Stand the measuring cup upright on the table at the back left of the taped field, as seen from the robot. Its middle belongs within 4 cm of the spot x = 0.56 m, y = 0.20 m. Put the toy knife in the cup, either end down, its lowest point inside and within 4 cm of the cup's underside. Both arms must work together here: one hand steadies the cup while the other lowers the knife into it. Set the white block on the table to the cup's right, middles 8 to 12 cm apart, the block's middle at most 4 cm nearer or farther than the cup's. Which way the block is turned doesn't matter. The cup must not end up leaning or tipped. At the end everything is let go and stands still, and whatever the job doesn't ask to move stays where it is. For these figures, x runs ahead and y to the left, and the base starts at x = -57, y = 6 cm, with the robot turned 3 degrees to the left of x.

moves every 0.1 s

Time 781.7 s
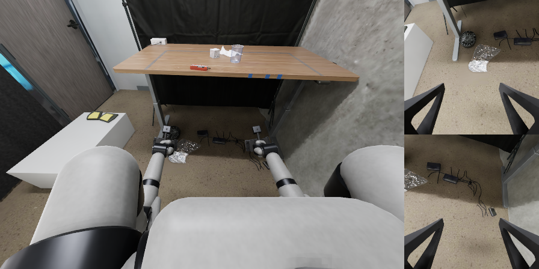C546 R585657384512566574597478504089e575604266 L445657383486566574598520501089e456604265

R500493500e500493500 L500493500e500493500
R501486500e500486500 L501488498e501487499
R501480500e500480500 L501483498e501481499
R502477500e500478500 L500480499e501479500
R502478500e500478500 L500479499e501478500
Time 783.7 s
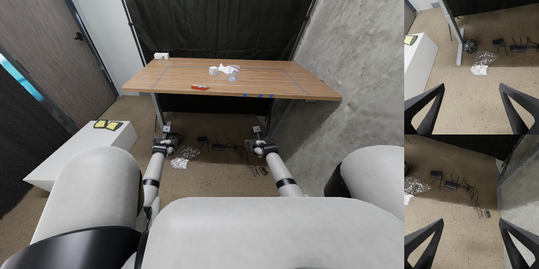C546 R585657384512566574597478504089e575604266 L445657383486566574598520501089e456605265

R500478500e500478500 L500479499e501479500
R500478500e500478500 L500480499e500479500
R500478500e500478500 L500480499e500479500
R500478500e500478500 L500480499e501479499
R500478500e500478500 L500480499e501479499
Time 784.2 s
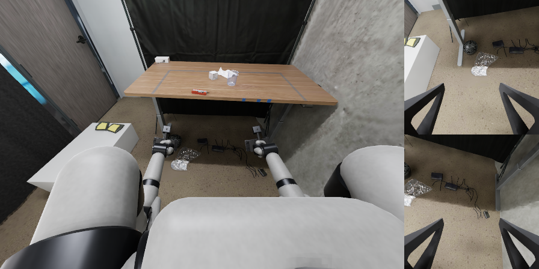C546 R585657384512566574597478504089e575604266 L445657383486566574598520501089e456605265

R500478500e500478500 L500480499e501479499
R501478500e500478500 L500480498e500479499
R500478500e500478500 L500480498e500479499
R500478500e500478500 L500480498e500479499
R500478500e500478500 L500480499e501478500
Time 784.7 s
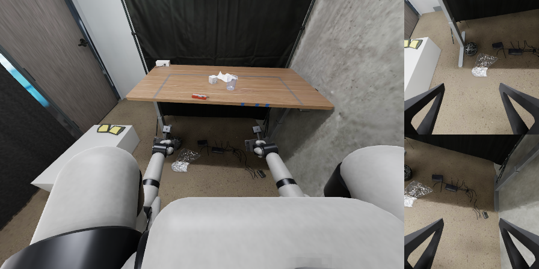C546 R585657384512566574597478504089e575604266 L445657383486566574598520501089e456605265

R500478500e500478500 L500480499e501478500
R500479500e500478500 L501480499e501479499
R500480500e500479500 L500481499e501480499
R500486500e500486500 L500488498e501487499
R500493500e500493500 L500494498e500493499
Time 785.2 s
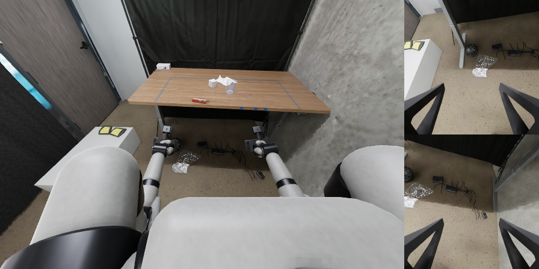C546 R585657384512566574597478504089e575604266 L445657383486566574598520501089e456605265

Re500497500 Le500498499
Re500499500 Le501499500
Re500499500 Le501499500
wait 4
R499491496502498501500 L513493503499504500500
R498483492503496503500 L526485505497509500500
R499485491503495503500 L527485506497509499500
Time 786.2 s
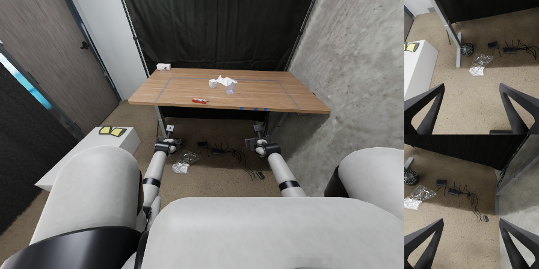C546 R584652383507563577598480507089e577605263 L452655383492568573598519494089e456604266

R503488488502496503500 L523481508499508500500
R501485486503495503500 L526481507498510500500
R499480486504494504500 L533481507497512499500
R500488490502496502500 L520485506498507499500
R500489490502496502500 L519484506498507500500
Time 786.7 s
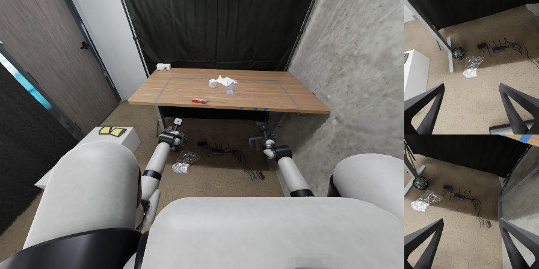C546 R584644378498558581598484514089e582605255 L464647386502570571596518479089e454601270

R499484489503495504500 L527484506497509500500
R499479487504494504500 L533480508497511499500
R501487490503496502500 L520482508499507499500
R498488490502496502500 L520483506498507499500
R497484488503494504500 L527485505497509500500
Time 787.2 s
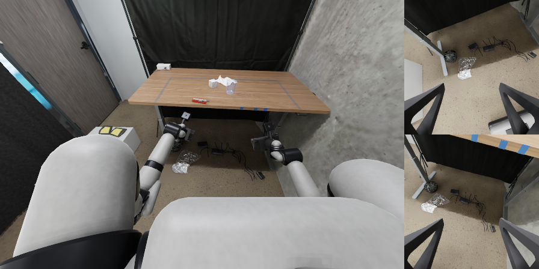C546 R583636373488554584597489521089e585605248 L477639389513574566592516464089e453597276

R498478488505493504500 L534483505497511499500
R500487491503496502500 L520485506498507499500
R498489490502496502500 L519485506498507500500
R497483489503495504500 L527486505496510500500
R498477487505494504500 L535483506496511499500
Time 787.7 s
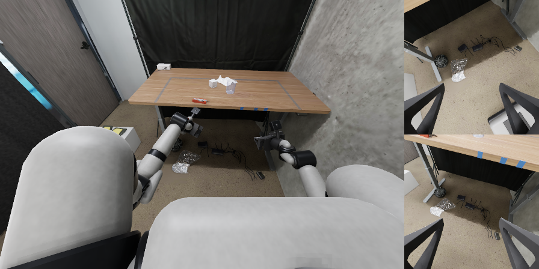C546 R583626369478547586596493528089e588605241 L490633391524577560585513449089e452591284

R498486491503495502500 L521483508499507499500
R497488490502495502500 L523484506498507499500
R497482489503494504500 L527485505496509499500
R498477488505494504500 L534483505496511499500
R497486492503496502500 L524481507499507499500
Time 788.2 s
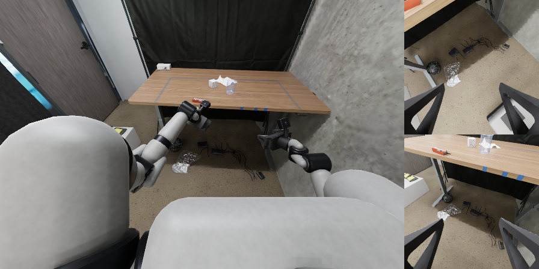C546 R582618364469540586593495536089e589604236 L503624394533578553577510437089e455583292

R497488491502496503500 L523483506498507499500
R497482489503494504500 L527486505496509499500
R499476488505494503500e507494487 L532483505496511500500
R497486491503496502500e508494491 L524480507499508500500
R497488490503495502500 L524480508500508499500
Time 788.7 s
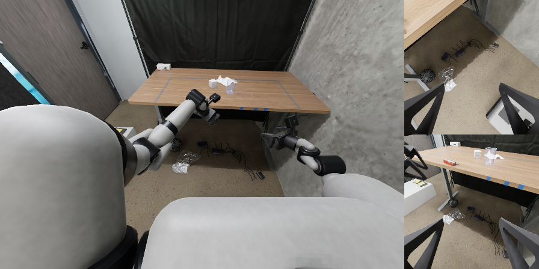C546 R582610361461533586591498542089e591602232 L514618396540580544568506427089e459574299

R497483489504494504500 L527483507498509499500
R498479489504494503500 L530484506498510500500
R496485492503496503500 L526481506500508500500
R497488493502497502500 L521482506500506499500
R498490493502497502500e505495494 L516489504499506500500
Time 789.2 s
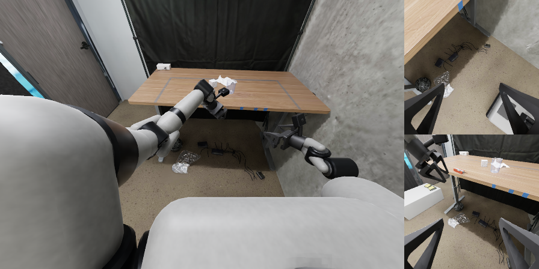C546 R581602356452526584587500550089e591602229 L526611398547581534557502418089e466564305

R499490494502497502500e506495495 L514492503499505500500
R499494495501497501500 L513491503499504500500
R499495496 L511492503500504500500
R499495497501499501500 L509493502500503500500
R498495497501498502500 L508494502500503500500
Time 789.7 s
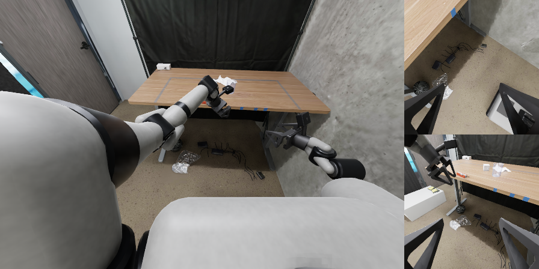C546 R580599354449523583585500552089e592601227 L531609399549582530553500415089e471559307

R499495497e506495496 L508495502
R500495497501499501500e507494496 L508494502500503500500
R499497497 L507495501
R500499498 L504496501
L502498501
